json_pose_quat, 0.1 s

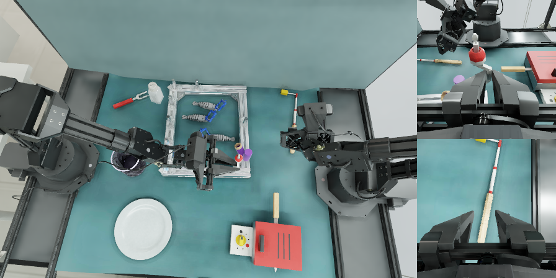R 158 -305 81, 65 -3 -76, 7 -99 11, 34. L -5 -85 165, -2 -98 -20, -100 2 -1, 6. Camera -175 -21 802, 36 2 -93, 7 -100 1
{"right": {"position": [0.158, -0.305, 0.081], "rotation": [0.037, 0.935, 0.053, 0.348], "gripper": 0.034}, "left": {"position": [-0.005, -0.085, 0.165], "rotation": [0.448, 0.542, -0.555, 0.445], "gripper": 0.006}}

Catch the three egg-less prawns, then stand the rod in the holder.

{"right": {"position": [0.165, -0.312, 0.072], "rotation": [0.035, 0.942, -0.012, 0.335]}, "left": {"gripper": 0.000}}
